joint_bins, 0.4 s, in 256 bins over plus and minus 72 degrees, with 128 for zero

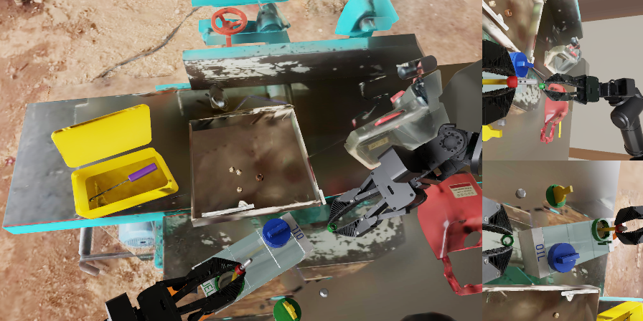R joints 59 -74 -40 -133 -33 19 51, 281 -231 93, 8 66 -74, 99 -15 -2, 16. L joints -47 65 -88 -118 45 -16 -25, 289 -23 126, 3 -98 -18, -100 -3 0, 15. Camera 173 34 757, 42 -23 -88, -48 -88 0

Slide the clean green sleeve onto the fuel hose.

125 102 153 147 99 76 116 0 128 128 128 128 128 128 128 0
